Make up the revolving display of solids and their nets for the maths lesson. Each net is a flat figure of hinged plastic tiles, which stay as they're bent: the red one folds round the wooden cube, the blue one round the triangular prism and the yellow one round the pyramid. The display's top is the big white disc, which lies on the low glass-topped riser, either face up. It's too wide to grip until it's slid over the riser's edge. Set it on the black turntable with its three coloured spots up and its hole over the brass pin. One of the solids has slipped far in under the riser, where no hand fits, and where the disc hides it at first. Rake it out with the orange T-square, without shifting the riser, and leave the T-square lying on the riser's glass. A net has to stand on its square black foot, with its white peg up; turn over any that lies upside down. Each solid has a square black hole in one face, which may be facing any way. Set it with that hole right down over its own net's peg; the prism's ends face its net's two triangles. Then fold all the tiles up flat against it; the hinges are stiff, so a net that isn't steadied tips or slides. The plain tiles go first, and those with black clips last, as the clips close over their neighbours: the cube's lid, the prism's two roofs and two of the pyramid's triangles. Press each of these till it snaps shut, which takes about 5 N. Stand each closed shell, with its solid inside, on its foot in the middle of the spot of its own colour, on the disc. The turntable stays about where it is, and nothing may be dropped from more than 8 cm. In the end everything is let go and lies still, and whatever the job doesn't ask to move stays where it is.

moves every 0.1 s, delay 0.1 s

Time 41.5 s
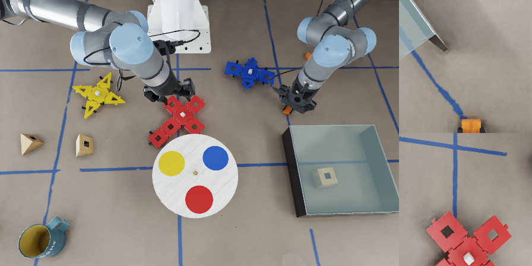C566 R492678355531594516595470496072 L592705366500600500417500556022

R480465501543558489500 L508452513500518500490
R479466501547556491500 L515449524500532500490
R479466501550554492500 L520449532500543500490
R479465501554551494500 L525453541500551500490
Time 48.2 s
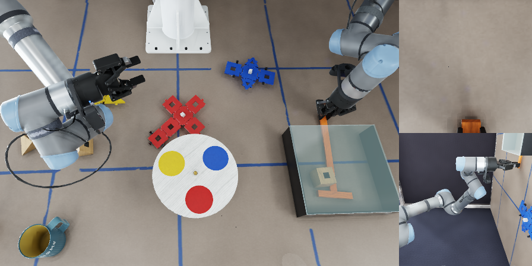C566 R471639356588500547500600500072 L623705359500600500600500494022

L494499559
L493499565
L493499569
L493499570
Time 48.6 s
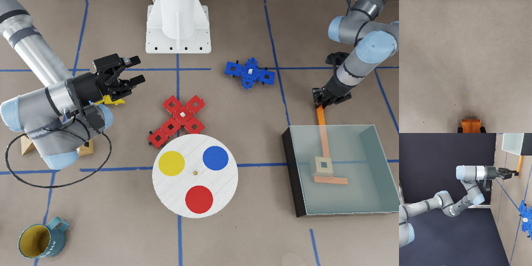C566 R471639356588500547500600500072 L622705372500600500600500494022

L493499571
L493499571
L492499571
L492499571
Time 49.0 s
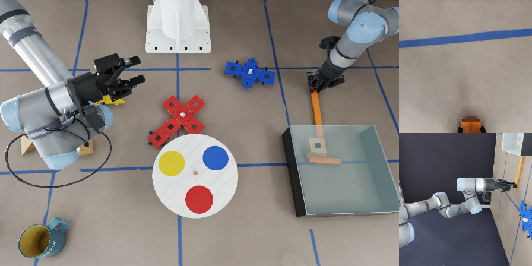C566 R471639356588500547500600500072 L620705389500600500600500494022

L492498571
L493498571
L493498571
L493498571
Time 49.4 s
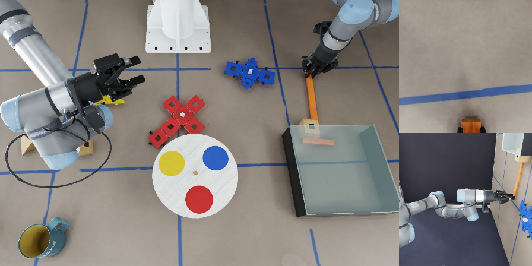C566 R471639356588500547500600500072 L618705406500600500600500494022

L495498559
L496498547
L498498535
L499499528
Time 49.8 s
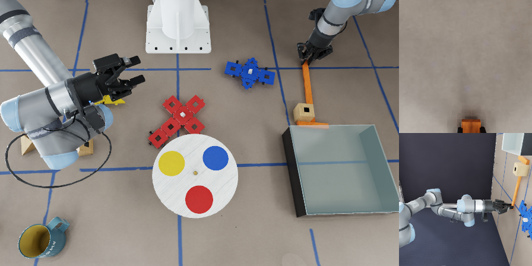C566 R471639356588500547500600500072 L617705421500600500600500494022

L500499519
L500499512
L500499507
L500499503
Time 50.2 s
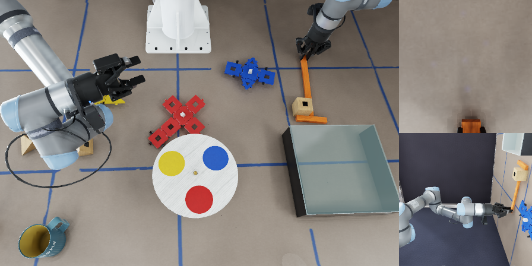C566 R471639356588500547500600500072 L616705426500600500600500494022

L500499502
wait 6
L504498496
L508496492
L507476492
